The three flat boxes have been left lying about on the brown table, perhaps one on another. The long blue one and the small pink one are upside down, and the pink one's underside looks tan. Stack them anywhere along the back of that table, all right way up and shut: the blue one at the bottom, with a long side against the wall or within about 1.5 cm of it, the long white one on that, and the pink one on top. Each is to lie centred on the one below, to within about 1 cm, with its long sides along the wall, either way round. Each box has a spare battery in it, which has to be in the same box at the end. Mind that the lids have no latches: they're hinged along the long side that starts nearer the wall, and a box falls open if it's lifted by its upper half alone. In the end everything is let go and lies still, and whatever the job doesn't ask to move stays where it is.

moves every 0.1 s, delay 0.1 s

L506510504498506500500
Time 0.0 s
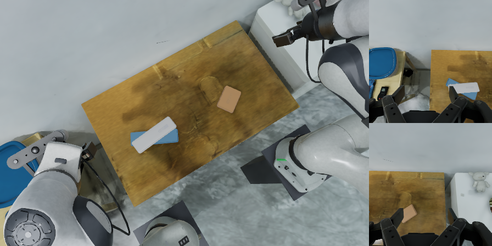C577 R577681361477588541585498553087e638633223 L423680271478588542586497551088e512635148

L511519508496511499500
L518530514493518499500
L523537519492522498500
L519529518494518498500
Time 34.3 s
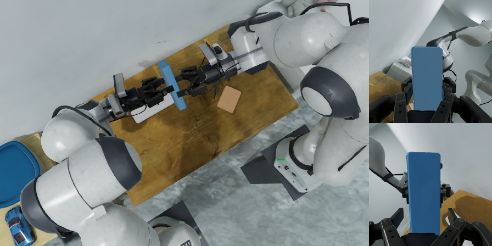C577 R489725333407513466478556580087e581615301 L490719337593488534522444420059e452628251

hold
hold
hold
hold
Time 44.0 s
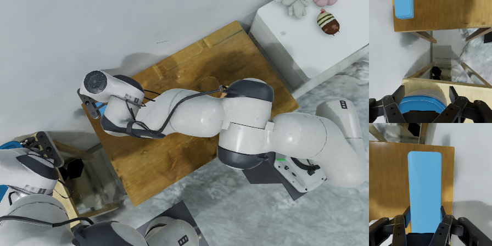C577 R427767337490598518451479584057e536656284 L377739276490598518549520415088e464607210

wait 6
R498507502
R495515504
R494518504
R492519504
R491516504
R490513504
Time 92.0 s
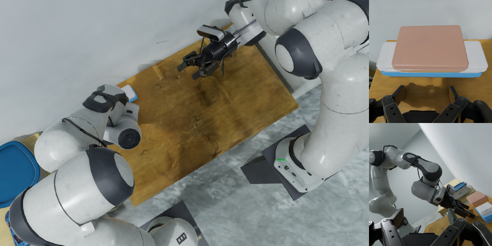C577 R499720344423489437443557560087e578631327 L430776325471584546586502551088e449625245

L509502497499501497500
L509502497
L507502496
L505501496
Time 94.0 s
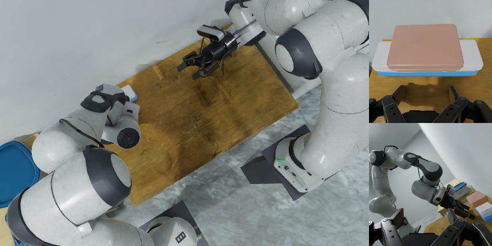C577 R499720344423489437443557560087e578631327 L432776326474585546587500549088e448625245

L488504520
L487507524
L490508521
L491509522
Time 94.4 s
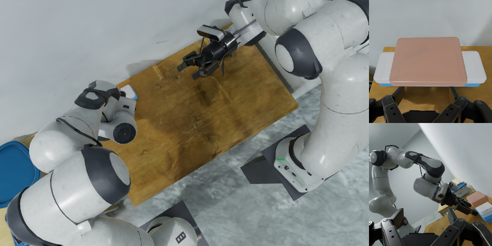C577 R499720344423489437443557560087e578631327 L428774330473585546587501550088e447626246

L492509521
L491509521
L493508517
L494508516
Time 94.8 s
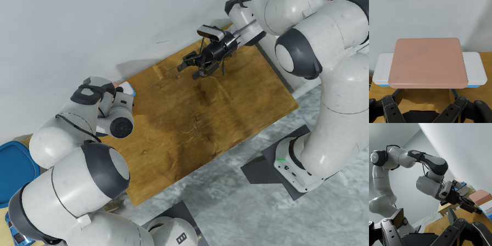C577 R499720344423489437443557560087e578631327 L426775334473585546587500549088e447628248

L494508515
L494508515
L493508516
L493508516
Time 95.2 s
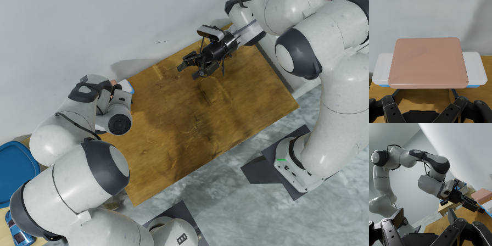C577 R499720344423489437443557560087e578631327 L425775336473585546587500550088e446629249

L494508514
L496508512
L497508509
L498507508e496508506
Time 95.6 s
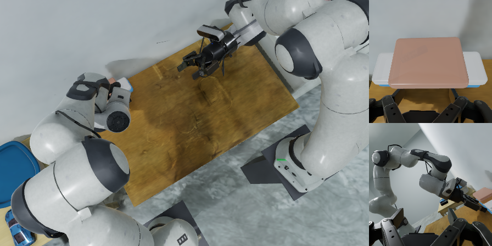C577 R499720344423489437443557560087e578631327 L424775338474585546587500549088e446630250

L498507507
L498507507
L498506506
L498505504
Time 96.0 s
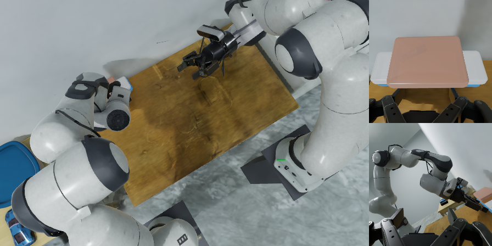C577 R499720344423489437443557560087e578631327 L424776339474585546587500550088e446631251

L499503502
hold
hold
L500498499
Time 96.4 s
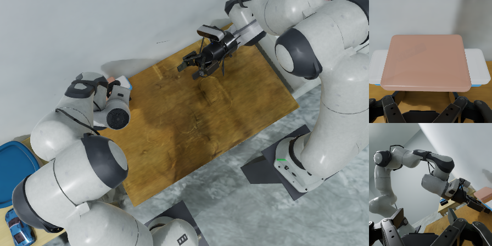C577 R499720344423489437443557560087e578631327 L423777340474585545587500550088e445633252

L500497499
L500497499
L500497499
L500497499
L500497499
L500497499
L500497499
L506493489
L512489479
L518475470
L521462464
L519448467
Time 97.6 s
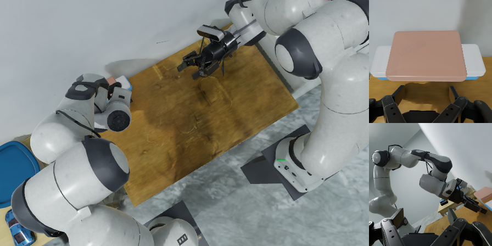C577 R499720344423489437443557560087e578631327 L426775337475586545587500549088e447629249

L515439471
L510442476
L507449479
L505469482
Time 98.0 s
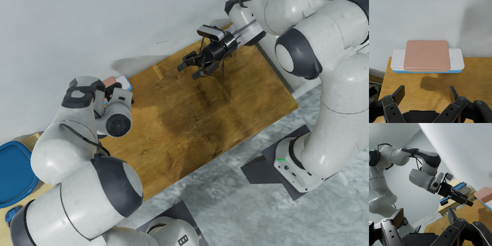C577 R499720344423489437443557560087e578631327 L430758331475585546587498550088e455619239

L504486485
L504500488
L503506491
L502507493
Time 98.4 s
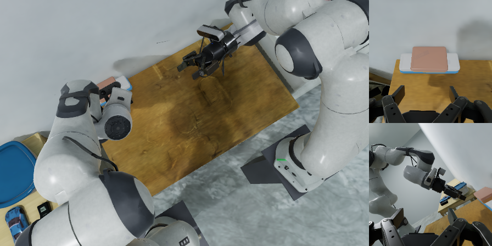C577 R499720344423489437443557560087e578631327 L430751329474585547587499550088e460614233

L501506494
L501505495
L500504497
L499502499
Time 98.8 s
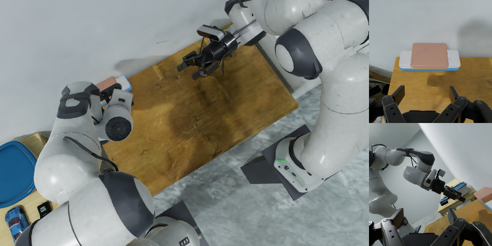C577 R499720344423489437443557560087e578631327 L431752327475585546587499550088e460614233

hold
hold
hold
hold
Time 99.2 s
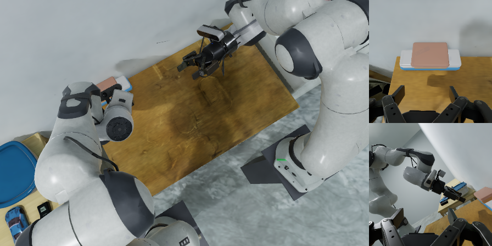C577 R499720344423489437443557560087e578631327 L431753327474585545587500550088e460614233

hold
hold
hold
hold
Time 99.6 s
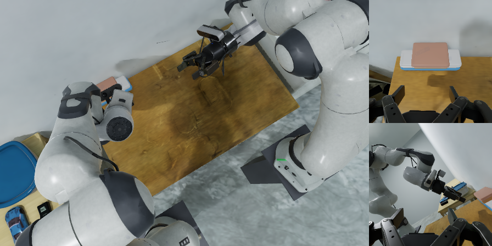C577 R499720344423489437443557560087e578631327 L431753327474585545587500550088e460614233

hold
hold
hold
hold
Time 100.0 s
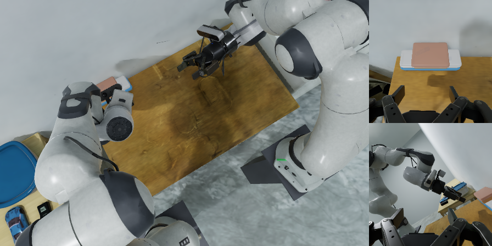C577 R499720344423489437443557560087e578631327 L431753327474585545587500550088e460614233

hold
hold
hold
hold
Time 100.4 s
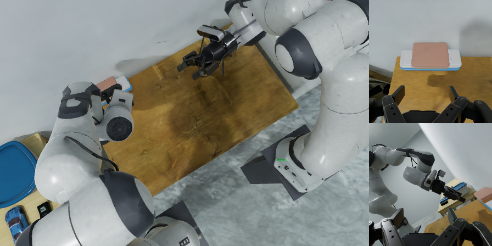C577 R499720344423489437443557560087e578631327 L431753327474585545587500550088e460614233

done
